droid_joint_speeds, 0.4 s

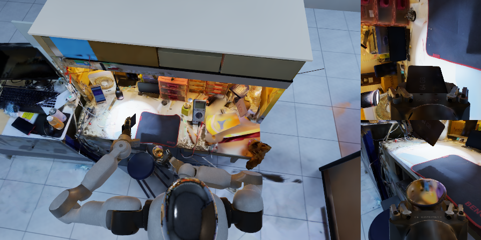R joints -43 67 -54 95 40 -15 29, 383 173 8, 59 63 -50, 73 -68 0, 71. L joints 63 -27 1 -110 35 35 26, 557 342 122, 82 4 -58, -58 10 -81, 81. Camera 1 14 1351, 42 0 -91, -3 -100 -1

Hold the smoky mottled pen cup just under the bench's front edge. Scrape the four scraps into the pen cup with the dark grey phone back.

[-0.02, -0.30, 0.11, 0.43, 0.05, -0.16, 0.02, 0.49, 0.24, -0.25, -0.43, 0.26, -0.54, -0.19, -0.39, 0.42]
